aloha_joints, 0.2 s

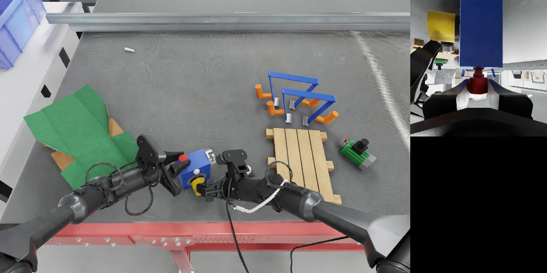R joints 31 88 -43 70 14 -41, 301 -55 67, 44 56 -70, -27 83 49, 53. L joints -22 98 -49 63 -38 -43, 359 19 126, 48 -80 -35, 86 52 -1, 26. Camera 0 -9 746, 57 -5 -82, -10 -99 -1
[-0.376, 1.710, -0.854, 1.105, -0.662, -0.756, 0.32, 0.545, 1.534, -0.745, 1.215, 0.237, -0.717, 0.65]

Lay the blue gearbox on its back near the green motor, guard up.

[-0.376, 1.710, -0.854, 1.106, -0.662, -0.756, 0.00, 0.543, 1.536, -0.748, 1.213, 0.271, -0.720, 0.65]
